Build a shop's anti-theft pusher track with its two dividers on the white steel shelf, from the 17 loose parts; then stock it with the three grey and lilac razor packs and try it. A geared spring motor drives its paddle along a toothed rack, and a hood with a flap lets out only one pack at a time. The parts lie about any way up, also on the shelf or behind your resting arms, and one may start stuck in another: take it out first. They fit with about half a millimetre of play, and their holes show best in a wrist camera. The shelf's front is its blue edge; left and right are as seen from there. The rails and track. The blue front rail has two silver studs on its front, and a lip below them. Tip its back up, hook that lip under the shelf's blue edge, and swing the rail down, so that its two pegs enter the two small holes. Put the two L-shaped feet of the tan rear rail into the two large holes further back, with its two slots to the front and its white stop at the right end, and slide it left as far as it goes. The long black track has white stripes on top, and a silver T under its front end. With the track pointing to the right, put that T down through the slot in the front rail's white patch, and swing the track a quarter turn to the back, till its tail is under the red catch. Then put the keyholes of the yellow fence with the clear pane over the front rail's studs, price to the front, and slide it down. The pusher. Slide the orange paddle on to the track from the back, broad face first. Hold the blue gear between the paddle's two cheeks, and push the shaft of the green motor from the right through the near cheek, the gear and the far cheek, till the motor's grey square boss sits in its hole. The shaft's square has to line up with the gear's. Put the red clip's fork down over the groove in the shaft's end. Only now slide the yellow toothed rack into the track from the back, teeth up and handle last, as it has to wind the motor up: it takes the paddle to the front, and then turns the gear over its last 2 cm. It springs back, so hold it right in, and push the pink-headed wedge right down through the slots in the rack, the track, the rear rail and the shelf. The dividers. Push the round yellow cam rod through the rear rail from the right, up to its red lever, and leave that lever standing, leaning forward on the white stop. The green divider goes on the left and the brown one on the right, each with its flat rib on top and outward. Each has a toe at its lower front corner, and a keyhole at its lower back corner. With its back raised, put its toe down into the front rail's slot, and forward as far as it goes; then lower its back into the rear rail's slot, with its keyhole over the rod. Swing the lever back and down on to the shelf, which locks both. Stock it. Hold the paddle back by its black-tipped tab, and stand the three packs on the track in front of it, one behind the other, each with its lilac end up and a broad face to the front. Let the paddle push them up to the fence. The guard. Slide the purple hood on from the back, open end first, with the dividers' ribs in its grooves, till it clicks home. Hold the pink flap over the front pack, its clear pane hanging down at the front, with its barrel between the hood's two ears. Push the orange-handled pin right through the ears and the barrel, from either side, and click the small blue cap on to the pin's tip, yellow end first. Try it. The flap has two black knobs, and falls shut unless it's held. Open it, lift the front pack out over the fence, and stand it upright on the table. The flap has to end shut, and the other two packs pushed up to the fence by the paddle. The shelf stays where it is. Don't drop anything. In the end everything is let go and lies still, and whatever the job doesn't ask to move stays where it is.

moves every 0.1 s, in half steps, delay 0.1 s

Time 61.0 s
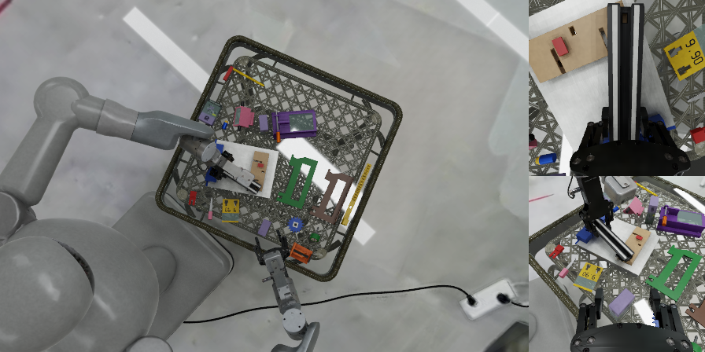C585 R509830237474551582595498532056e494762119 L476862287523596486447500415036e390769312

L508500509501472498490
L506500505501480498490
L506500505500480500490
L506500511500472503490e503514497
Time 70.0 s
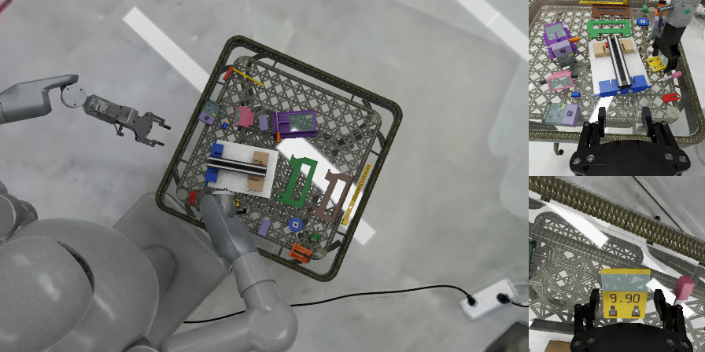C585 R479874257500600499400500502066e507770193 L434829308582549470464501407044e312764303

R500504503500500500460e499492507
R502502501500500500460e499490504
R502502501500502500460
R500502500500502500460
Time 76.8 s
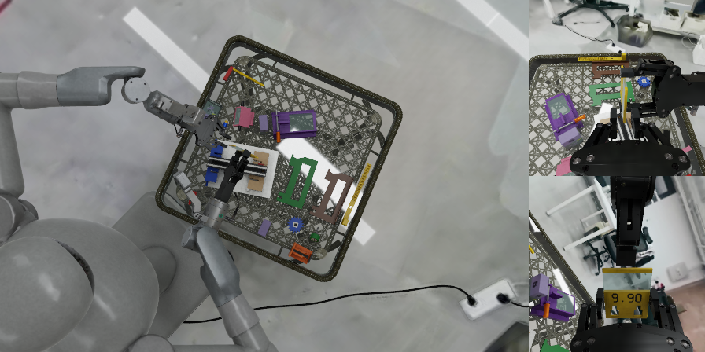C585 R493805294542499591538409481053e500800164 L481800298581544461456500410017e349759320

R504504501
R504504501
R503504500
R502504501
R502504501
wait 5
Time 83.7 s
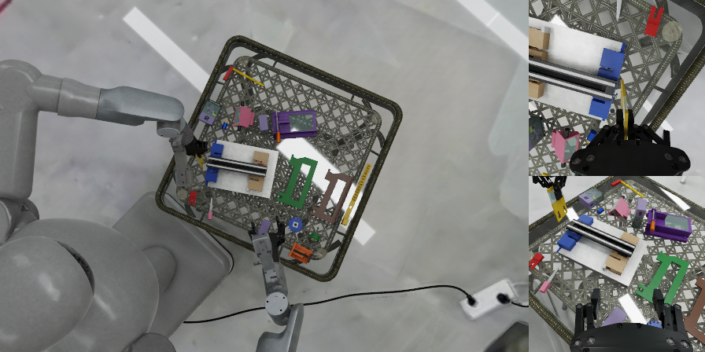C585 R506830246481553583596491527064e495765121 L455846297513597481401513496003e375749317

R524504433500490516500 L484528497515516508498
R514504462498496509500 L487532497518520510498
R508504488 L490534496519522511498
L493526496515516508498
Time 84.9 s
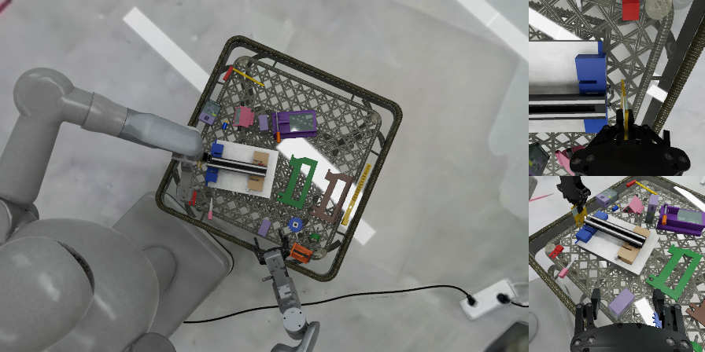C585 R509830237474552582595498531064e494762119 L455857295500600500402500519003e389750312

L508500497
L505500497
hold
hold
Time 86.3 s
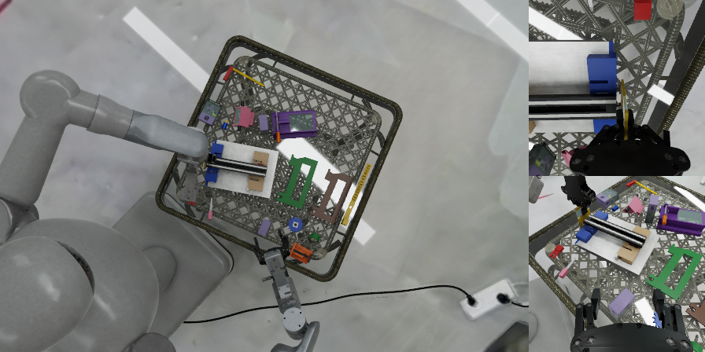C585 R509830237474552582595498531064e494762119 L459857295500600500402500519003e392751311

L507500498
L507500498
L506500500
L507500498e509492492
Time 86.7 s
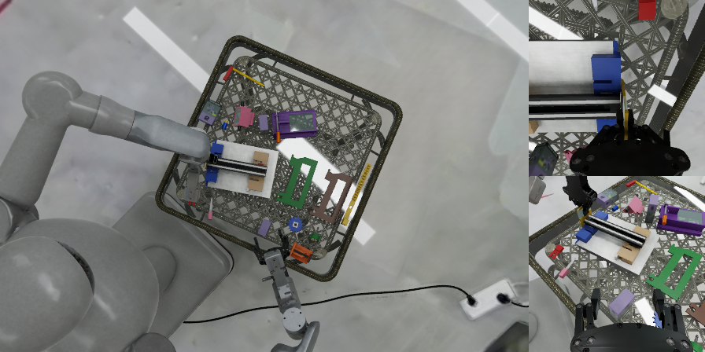C585 R509830237474552582595498531064e494762119 L460857294500600500402500519003e393751310

L504500498e508490494
L503498503
L503496503
L503498503
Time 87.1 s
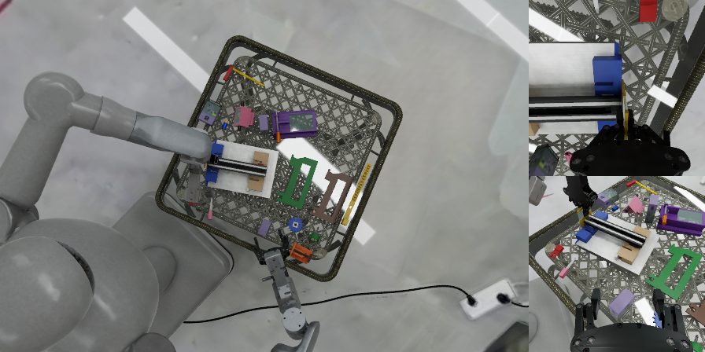C585 R509830237474552582595498531064e494762119 L460857294500600500402500519003e394750309

L503498503
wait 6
L501502498
L501504498
L501506498
L501506498
L500506500
L502504501
L502504501
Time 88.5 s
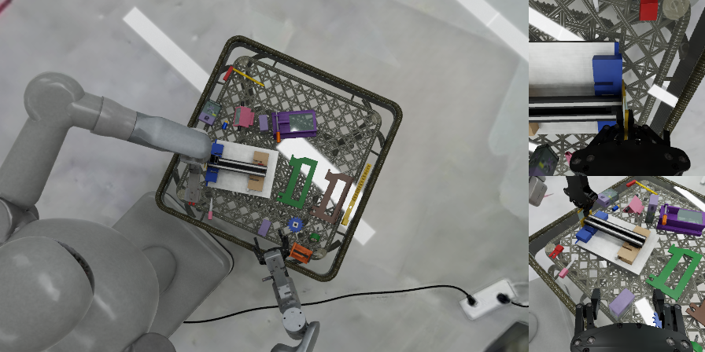C585 R509830237474552582595498531064e494762119 L460858294500600500402500520003e394750309

L502504501
L502506501
L500506500
L500506500
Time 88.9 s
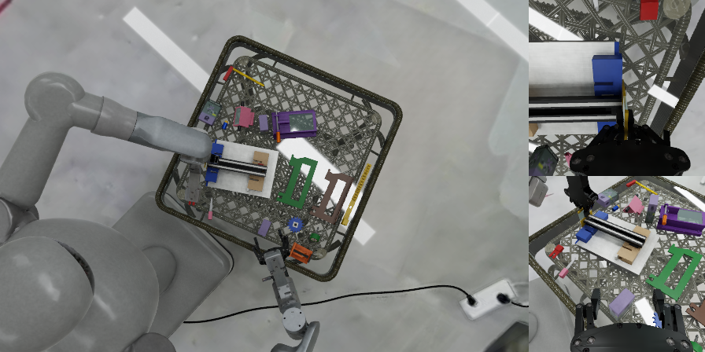C585 R509830237474552582595498531064e494762119 L460858294500600500402500520003e395751309

L501508498
L501510498
L501510498
L501506498
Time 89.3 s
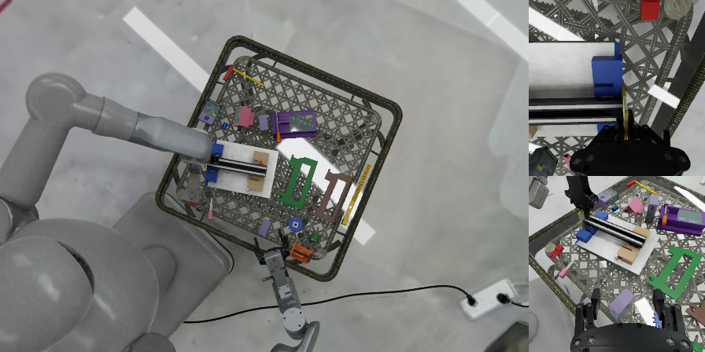C585 R509830237474552582595498531064e494762119 L460859294500600500402500520003e395751309

hold
hold
hold
R520488480500512500460 L501502498500500500514
R540478460502526501460 L501502498500500500509
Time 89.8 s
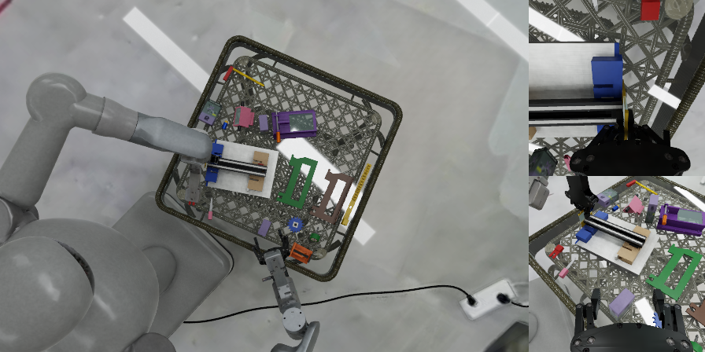C585 R511829237476551583596499528052e493760118 L461860294500600500402500520005e395751309

R548502451501534498466 L498502499500500500506
R546530453500536500486 L494502500
R523528467499522502495 L494502500
R525532471499522502500 L494492500
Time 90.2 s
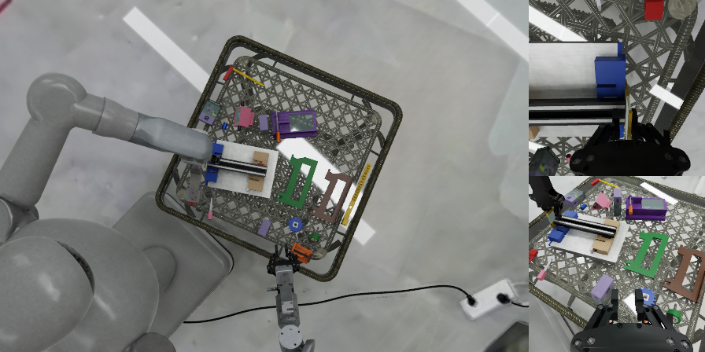C585 R520832228495551586600498507019e489753115 L461860294501600500402501520012e395751309

R533540471502528501500 L494482500
R525540471500524503500 L496482502
R528542471499524502500 L496468502
R538548469500528500500 L494454500
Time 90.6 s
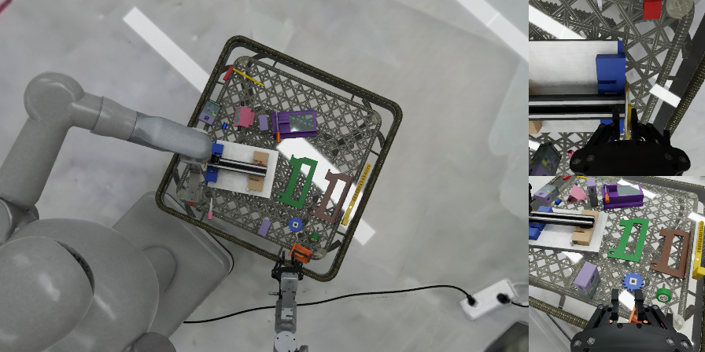C585 R526839223511550586599498488019e489753115 L461856294501600500402501520012e394749309

R529546472500524503500 L499454502
R528548474500522503500 L490464505494492498500
R534554474502526501500 L482470505487484494500
R529558472500526503500 L480474511485480492500
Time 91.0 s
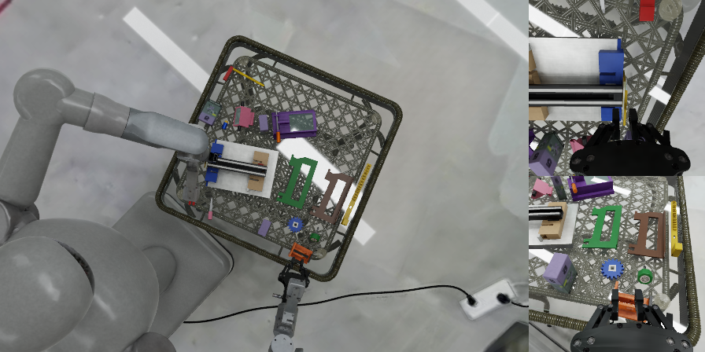C585 R534849217526550583596499470019e491757116 L460848294503600496401504514012e389746311

R523562477500522503500 L481480510485480492500
R523564480502520501500 L482484508485482492500
R523570480502520501500 L481486510484482494500e456496514
R515546486500512500500 L486492507490488496500e472494508
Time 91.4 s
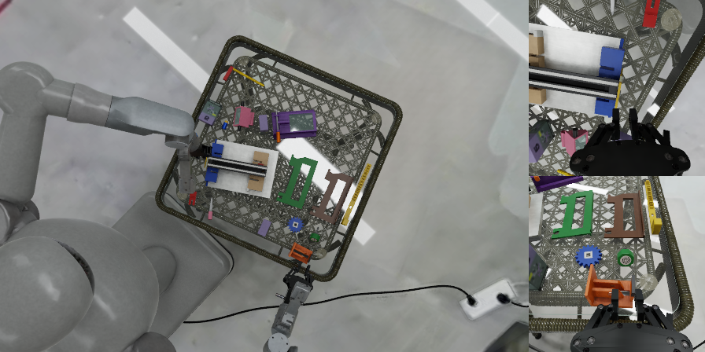C585 R539861213538549578590500456019e493763118 L457844295511598485401511500012e379745315

R502518494 L481490510488484495500
L475486507481474491500
L473484516478470489500
L473484513476472487500
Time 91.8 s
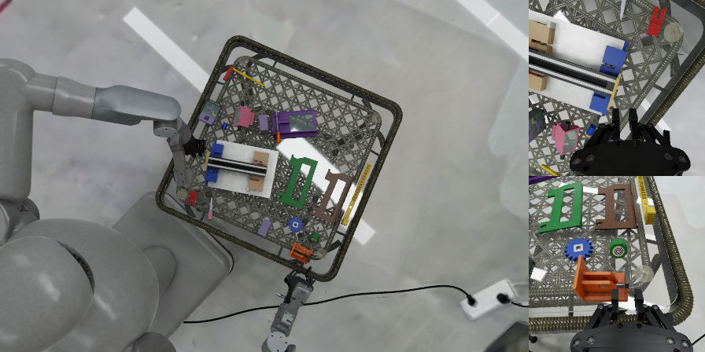C585 R539864213539550577589500455019e494766119 L454841298520595477403516483012e369746317

L471486512475470489500
L470488511475470489500
L471488512475472489500
L470488511475472489500
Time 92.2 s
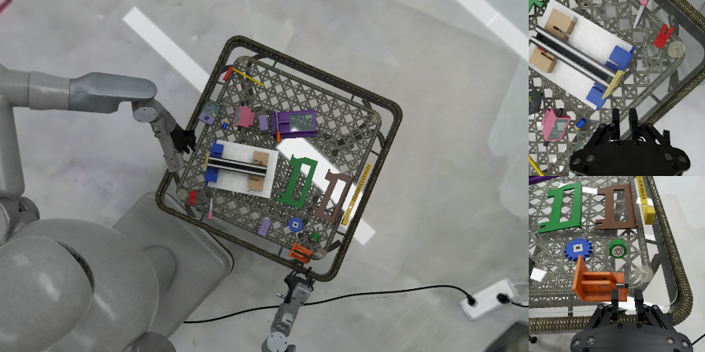C585 R539864213539550577589500455019e494766119 L449838300535588467410521461012e353750319

L471488509476470487500
L471488509475470489500
L471490509475472489500
L472490510478472489500
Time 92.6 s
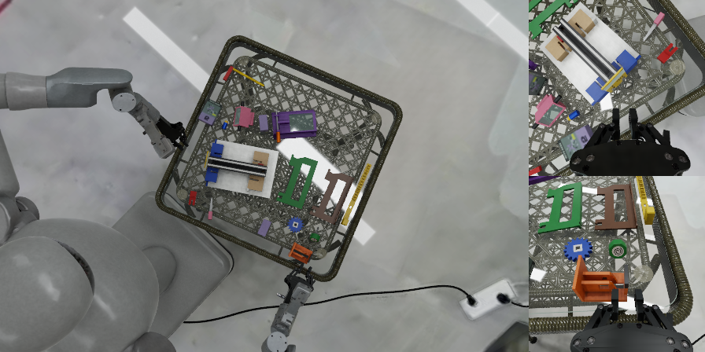C585 R539864212539550577589500455019e494766119 L445835303550578462423520440012e339755317

L471490509475472489500
L471490509475472489500e433532476
L471492512475470489500e434530472
L471492509475470489500
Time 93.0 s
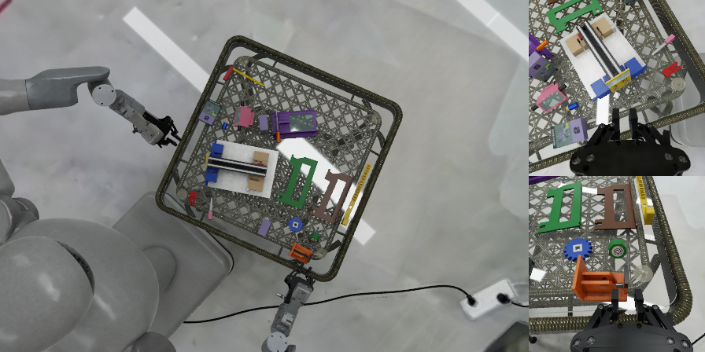C585 R539864212539550577589500455019e494766119 L441832305565566462439515422012e327759313

L479498503486484495500
L482498500487488494500
L483494501482484493500
L479498506484482494500
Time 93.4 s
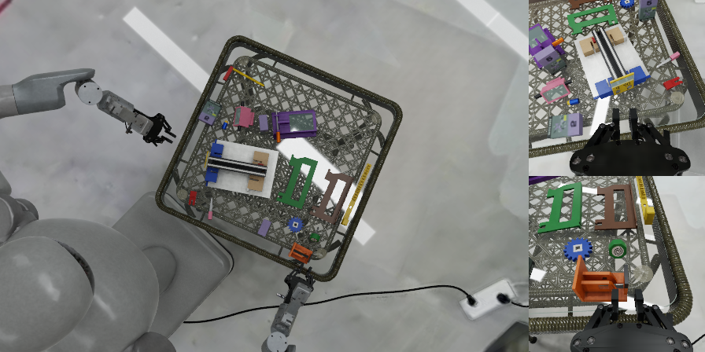C585 R539864212539550577589500455019e494766119 L438830307574558465451509413012e320761309

L487500499491490498500
L487502497491492498500
L486498498488488495500
L482498503486486495500
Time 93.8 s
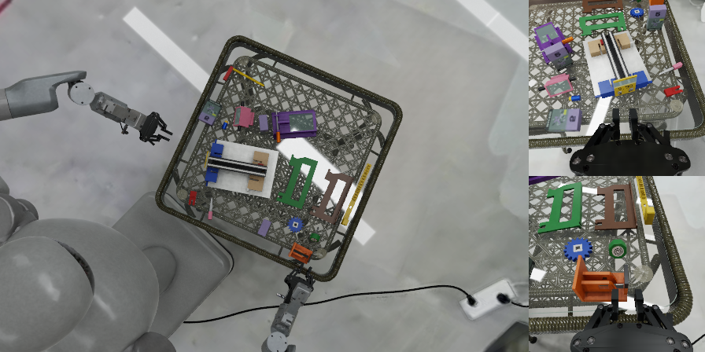C585 R539864212539550577589500455019e494766119 L436829308579553468459506409012e315763306

L483498501486486495500
L489502498493492496500
L492504493
L497504495
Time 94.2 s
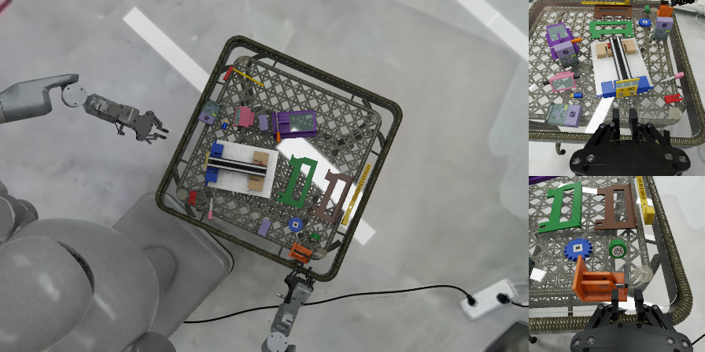C585 R539864212539550577589500455019e494766119 L434828309582549470465502406012e312763304

L495504496
L497504495
L497504495
L497504495
L497504495
L495504496
L497502497
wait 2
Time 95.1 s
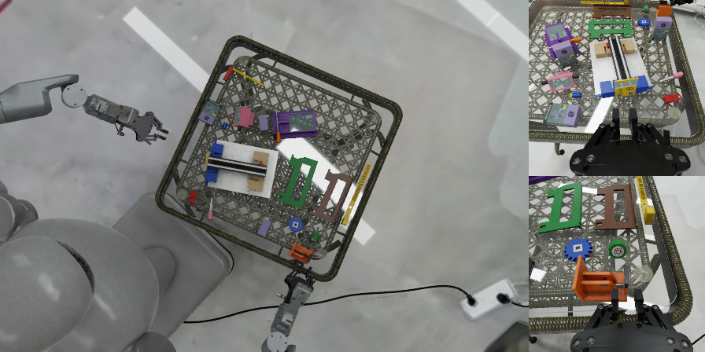C585 R539864212539550577589500455019e494767119 L434829308582549470465501406012e312763304

R505508512
R510516522
R510512522
R513508519
R514508517
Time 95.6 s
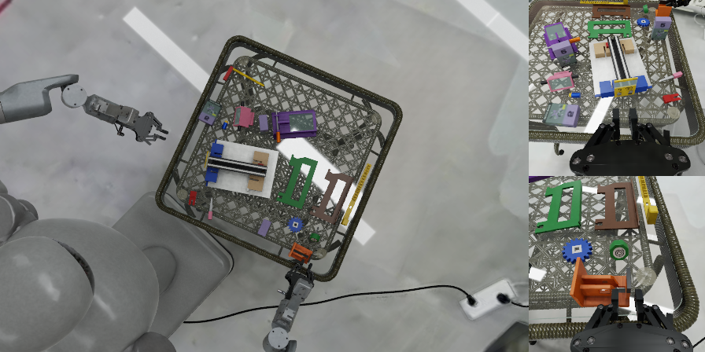C585 R540866215539550577589500455019e494769120 L434829308582549470465501406012e312763304

R510506516
R507504514
R507504514
R507506517
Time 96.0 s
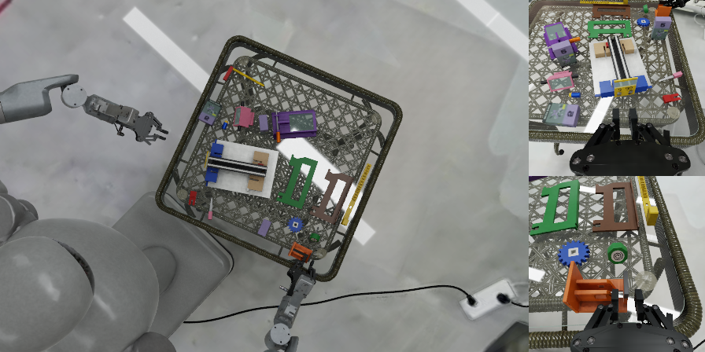C585 R542868218539550577589500455019e495772122 L434829308582549470465501406012e312763304

R507504514
R506502511
R508502509
R506502508502500501481
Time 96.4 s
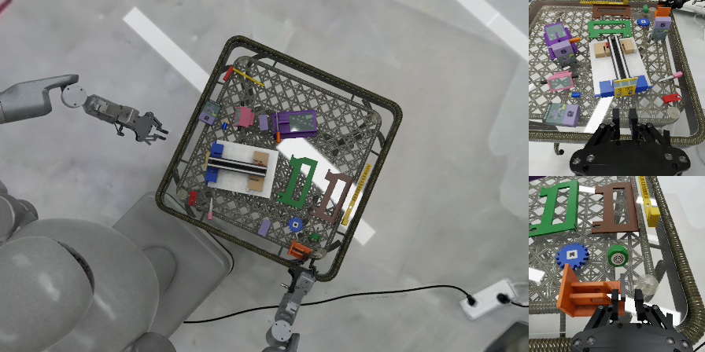C585 R542869219539550577589500455019e495773122 L434829308582549470465501406012e312763304

R503500505502500501481
R503498503500500500491
R503498503
R503498503
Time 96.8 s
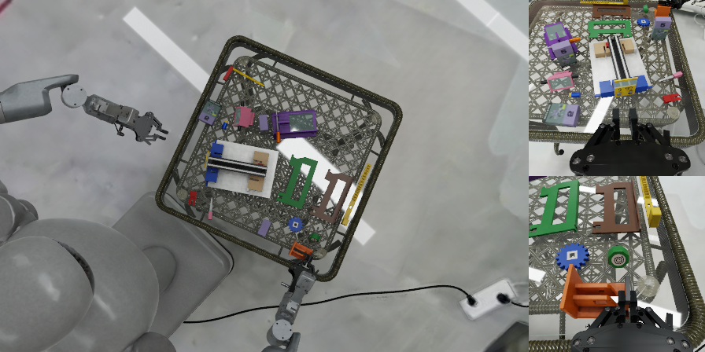C585 R542869220539550578589500455005e495774123 L434829308582549470465501406012e312763304

R503498503
R503498503
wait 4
R501468508
R499436513
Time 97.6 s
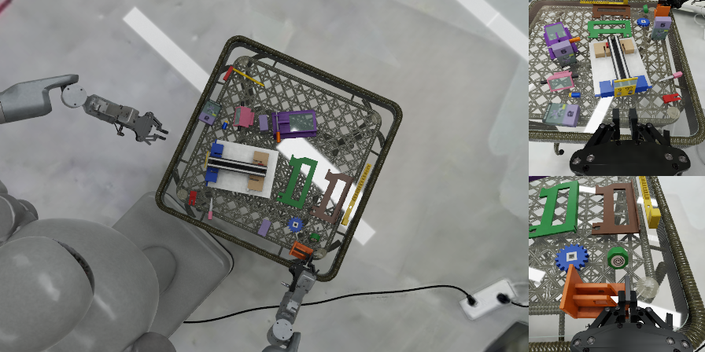C585 R542868221538551577589500455005e495773123 L434829308582549470465501406012e312763304

R502436537501496498496
R501460559501492498496
R495470575503490500496
R493480550503492500496
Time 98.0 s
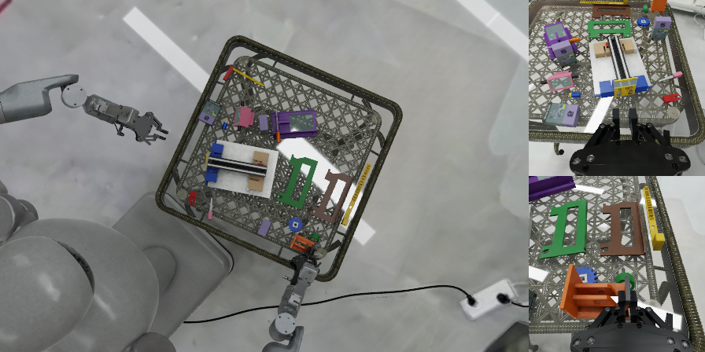C585 R543858230536550579591500459005e496772123 L434829308582549470465501406012e312763304

R495486549501492498496
R494494561498492499496
R494488580501490498496
R498492551501494498496
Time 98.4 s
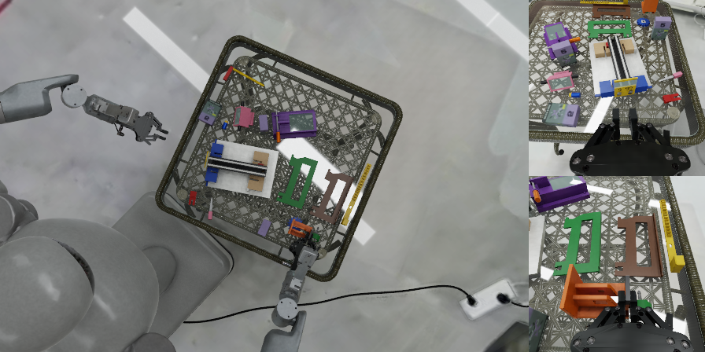C585 R541857242531550580593500464005e498776127 L434829308582549470465501406012e312763304

R498494548501494498496
R494500559500492500496
R490494579502488501496
R495494551501492498496
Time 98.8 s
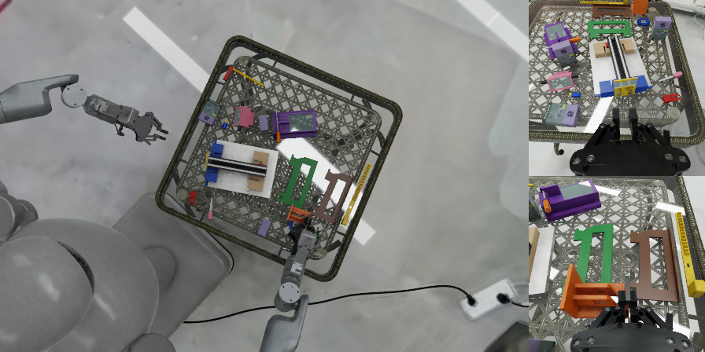C585 R540856251527551582595501468005e500781132 L434829308582549470465501406012e312763304

R495496549501494498496e502532525
R491502559498494499496e502538537
R482504575500492500496
R489502549500494500496
